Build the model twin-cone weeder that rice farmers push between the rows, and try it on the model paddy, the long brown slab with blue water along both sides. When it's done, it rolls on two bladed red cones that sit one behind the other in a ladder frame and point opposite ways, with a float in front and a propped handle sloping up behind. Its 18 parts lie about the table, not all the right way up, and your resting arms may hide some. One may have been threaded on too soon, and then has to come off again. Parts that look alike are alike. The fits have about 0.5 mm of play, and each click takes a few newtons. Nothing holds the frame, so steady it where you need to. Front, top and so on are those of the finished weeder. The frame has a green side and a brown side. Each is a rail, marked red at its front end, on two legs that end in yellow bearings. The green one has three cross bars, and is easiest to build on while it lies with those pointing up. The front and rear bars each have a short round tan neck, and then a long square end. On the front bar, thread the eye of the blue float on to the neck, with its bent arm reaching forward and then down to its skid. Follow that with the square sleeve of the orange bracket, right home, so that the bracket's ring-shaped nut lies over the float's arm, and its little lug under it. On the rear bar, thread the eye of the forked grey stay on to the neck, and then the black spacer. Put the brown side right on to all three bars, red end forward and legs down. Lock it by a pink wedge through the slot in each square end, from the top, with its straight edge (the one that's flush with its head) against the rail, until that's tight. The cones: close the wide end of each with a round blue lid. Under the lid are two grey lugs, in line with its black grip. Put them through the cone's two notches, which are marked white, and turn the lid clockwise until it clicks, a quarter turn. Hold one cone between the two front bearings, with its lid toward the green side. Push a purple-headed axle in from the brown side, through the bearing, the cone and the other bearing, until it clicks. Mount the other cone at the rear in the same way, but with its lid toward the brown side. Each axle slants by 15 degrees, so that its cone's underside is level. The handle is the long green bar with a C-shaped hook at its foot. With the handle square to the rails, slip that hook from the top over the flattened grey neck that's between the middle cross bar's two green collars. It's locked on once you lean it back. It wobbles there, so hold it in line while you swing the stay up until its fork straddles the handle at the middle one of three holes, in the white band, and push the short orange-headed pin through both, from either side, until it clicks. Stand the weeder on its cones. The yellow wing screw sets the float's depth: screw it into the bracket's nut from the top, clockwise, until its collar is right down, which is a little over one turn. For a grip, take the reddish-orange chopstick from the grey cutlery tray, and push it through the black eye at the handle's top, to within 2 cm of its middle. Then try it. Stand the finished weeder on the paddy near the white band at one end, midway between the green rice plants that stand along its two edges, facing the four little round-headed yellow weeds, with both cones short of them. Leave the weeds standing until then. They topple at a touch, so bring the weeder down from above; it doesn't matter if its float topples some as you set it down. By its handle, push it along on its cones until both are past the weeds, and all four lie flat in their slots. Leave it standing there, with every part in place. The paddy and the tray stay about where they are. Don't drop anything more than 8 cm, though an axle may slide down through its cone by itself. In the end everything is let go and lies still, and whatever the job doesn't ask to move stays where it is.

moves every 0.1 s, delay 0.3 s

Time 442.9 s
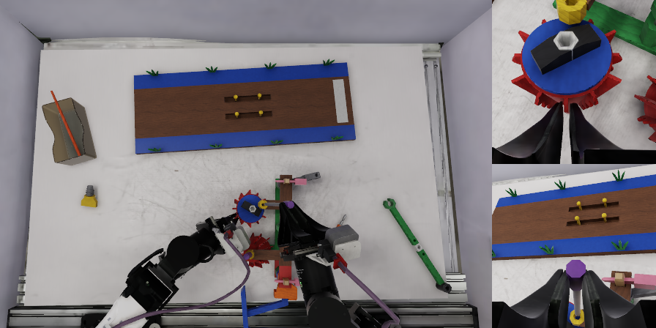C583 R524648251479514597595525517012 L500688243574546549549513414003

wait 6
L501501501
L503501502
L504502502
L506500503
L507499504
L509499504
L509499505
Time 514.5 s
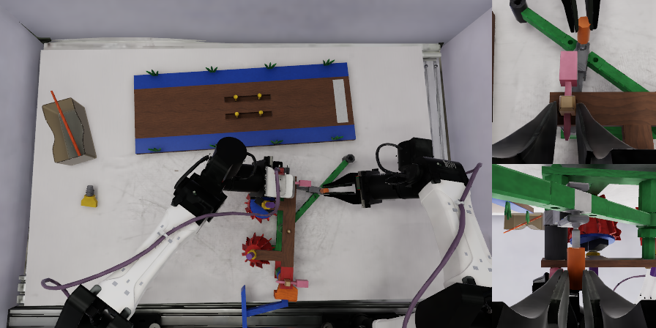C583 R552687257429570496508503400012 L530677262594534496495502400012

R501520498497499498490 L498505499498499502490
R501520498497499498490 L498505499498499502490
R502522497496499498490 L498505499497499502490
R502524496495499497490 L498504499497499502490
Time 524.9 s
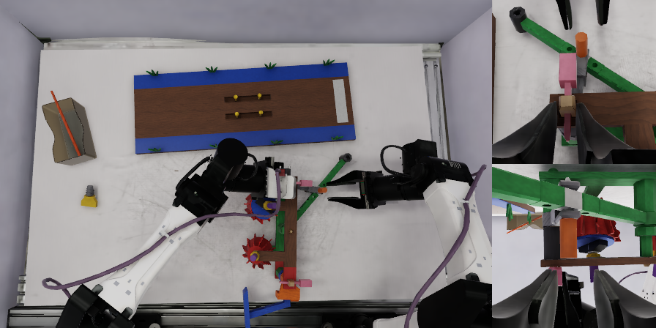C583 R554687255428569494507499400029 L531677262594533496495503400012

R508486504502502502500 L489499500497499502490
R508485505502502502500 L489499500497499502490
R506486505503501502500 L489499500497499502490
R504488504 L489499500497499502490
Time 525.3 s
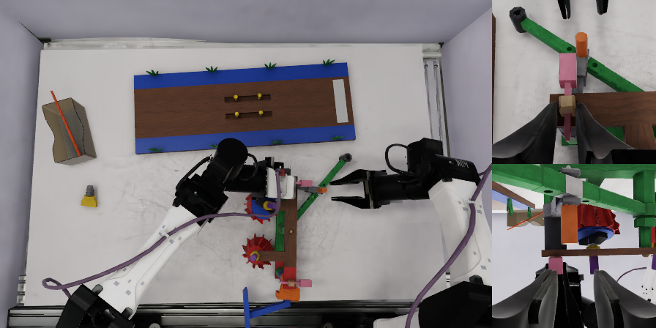C583 R556685256427569495506500400029 L531677262594533496495503400012

R503491502 L489499500497499502490
R502492502 L489499500497499502490
R502492502 L489499500497499502490
R503492503 L489499500497499502490
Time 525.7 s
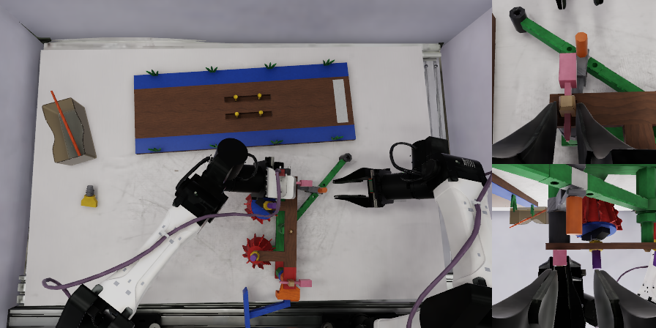C583 R557683257428569496506501400029 L531677262594533496495503400012

R502493502 L489499500497499502490
R501495502 L489499500497499502490
R500498500 L489499500497499502490
L489499500497499502490
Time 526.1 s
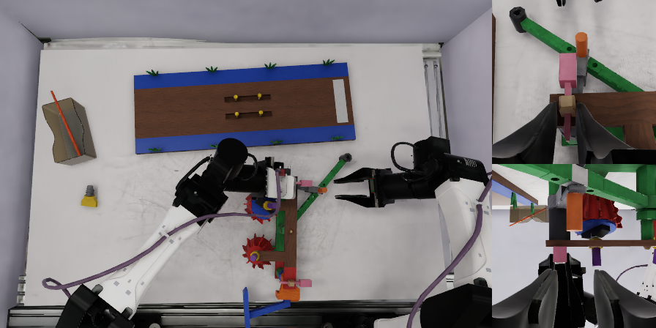C583 R557682258427568497506502400029 L531677262594533496495503400012

L489499500497499502490
L489499500497499502490
L489499500497499502490
R495498508510490484506 L490495500497499499490
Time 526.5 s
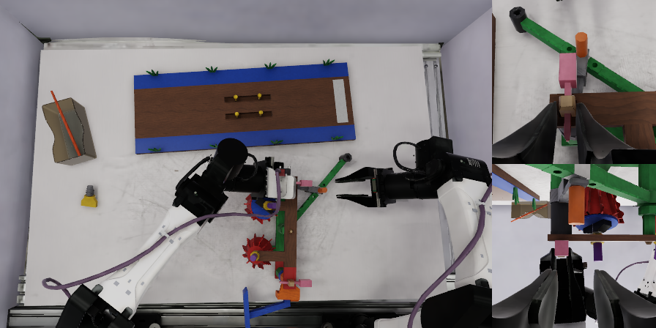C583 R557681257426567497505502400029 L531677262594533496495503400012

R491496516520479468506 L491491501498499496490
R484483526531473457510 L490492500497499495490
R477473531537470453506 L489494499497499496490
R476457534543474454510 L491494499497499497516
R480445539547478456507 L493494499497499498516
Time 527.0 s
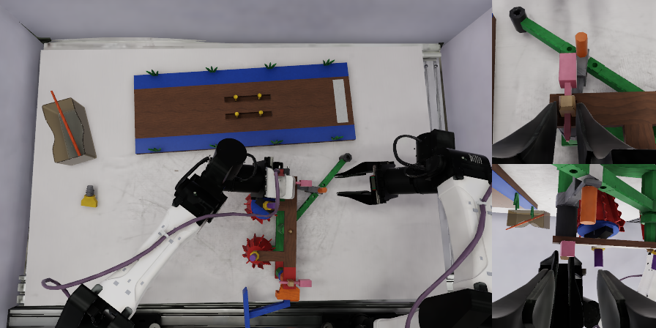C583 R555679262439579499520514403036 L531677262595531496495503400012

R479442534547483459510 L477485500497499499515
R477441528546486462506 L463467505
R473462510540487463505 L443466514501495498500
R471480497537488463500 L429465524502489498500
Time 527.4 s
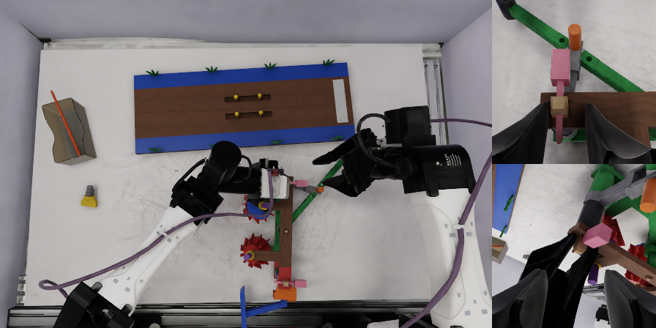C583 R543663269467592522554537425047 L529680260595531495496499400027

R473502479534487461500 L421467533505484498507
R476517466533487460500 L421463536510482496507
R485522459536487461500 L420462533513480496510
R491520456541487463500 L418464532515479497505
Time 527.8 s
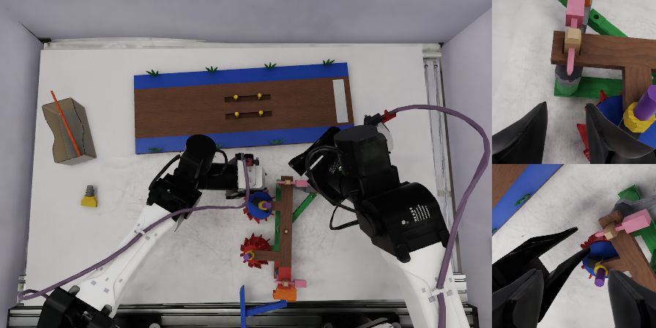C583 R531656265484589544576539448051 L513682264593536501505490401027

R501517458542488469500 L415467528515478498507
R507513462543488474500 L414468527517477499500
R511509473536491482500 L413471521517476500507
R511509479530493487500 L413473518517475501505
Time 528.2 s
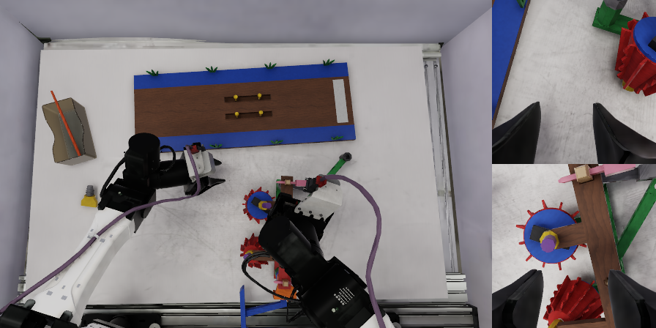C583 R525670239502577564598512482051 L484685270589540522529486405038

R506500495523498494500 L414474512518475502507
R504495505518502497500 L413475509518475504505
R502490513514504500500 L414478501518474505507
R501490513512505501500 L414480497517474506505
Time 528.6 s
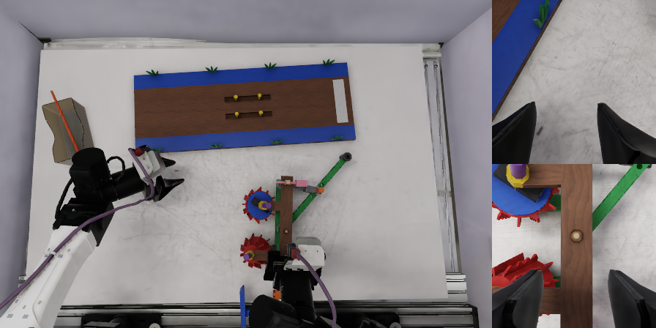C583 R528677226500561579600499501051 L458689270579543543554485417045

R502492511511505500500 L416483489517473507507
R502493509510504500500 L417486486516472509505
R502494509509504500500 L420489478515472510507
R502495507507503500500 L423492474514471511500
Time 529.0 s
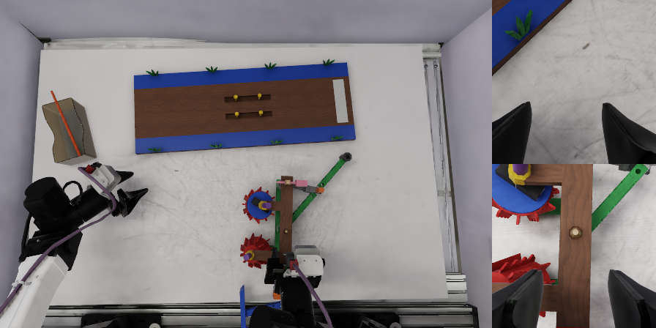C583 R528676227501557582600499500051 L433695262562547563575485436052

R501495505505502500500 L430493472513472511506
R501496502503501500500 L437494471512474512500
L450491479511479512500
L458488485511483512500
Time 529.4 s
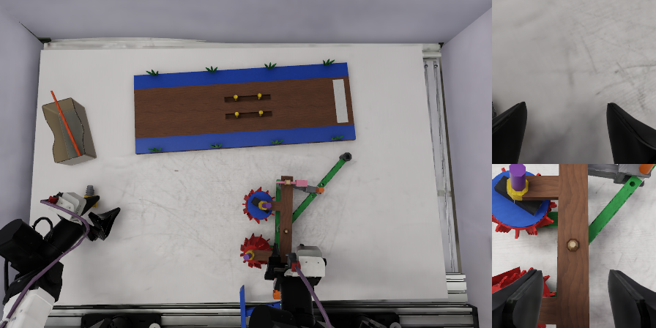C583 R528675229503551586600500497051 L413702248539551577592486463059

L469481499512490512500
L475477508512495511500
L479473514513499512500
L480472515513499511500
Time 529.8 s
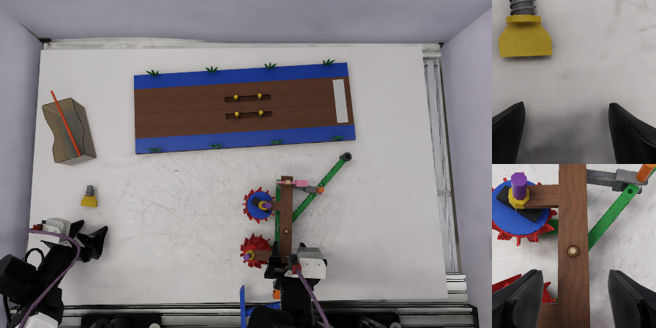C583 R528674229503550587600500496051 L405707238523553581597487481061

L481472515513499511500
L481472515513499511500
L483474515512500510500
R500502499 L487479512510500508500
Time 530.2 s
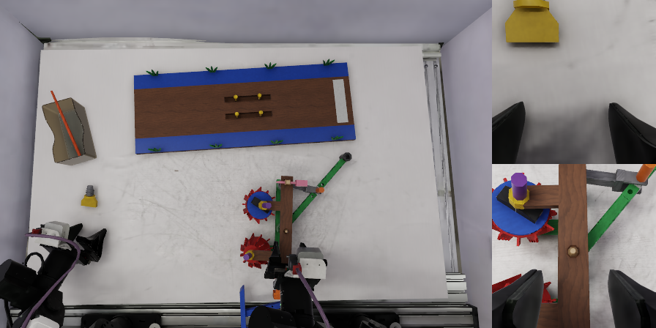C583 R528674229503549587600500496051 L404707237520553582598488483061

L492485510506501505500
L496489507504501503500
L498492505503501501500
L500495503
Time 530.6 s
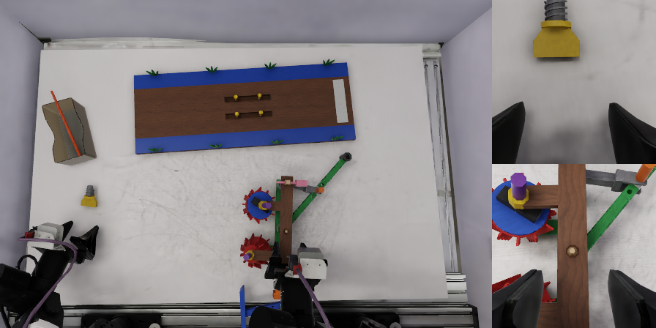C583 R528674229503550587600500496051 L400703239515548586599497484061

L501498502
hold
hold
hold
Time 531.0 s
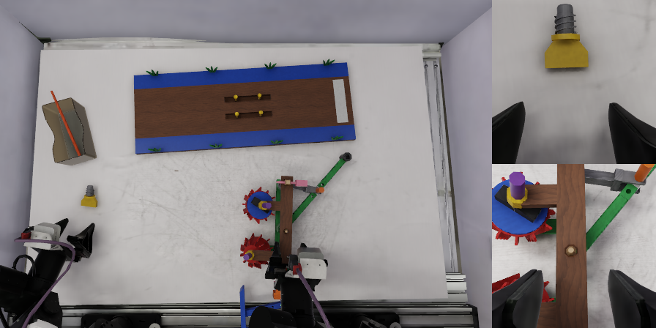C583 R529674229504550587600499496051 L399701240515546587599500483061

L502502499
L501502499
L501502499
L501502499
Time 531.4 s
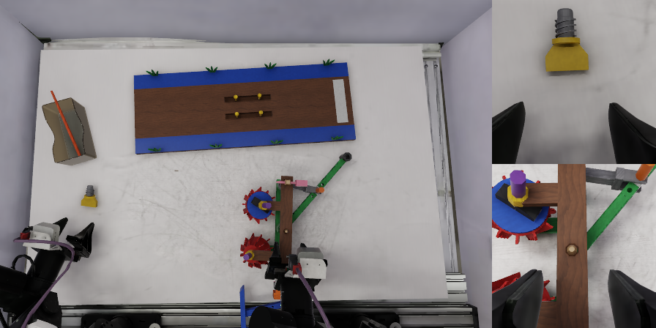C583 R528674229503550586600499497051 L399701241515546588599500483061

L501502499
L501502499
L501502499
L501502499
L501502499
R496506507501500501500 L498504511501498501500
R493512512 L496506520502497502500
R491515515502499502500 L494506526503495503500
R493518515 L494506525503495504500
R495515514 L493502522504495505500
R496511513501501503500 L493502519503496505500
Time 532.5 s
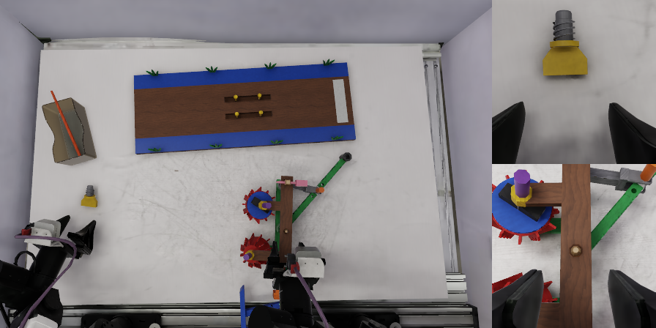C583 R527677230502550587600499498051 L400704244517547587598497483061

R496509511 L494502515502497504500
R498509509501501502494 L495501512502497504495
R500510507500501501494 L496500511502498504495
R502510506500501500495 L497501510501498503495
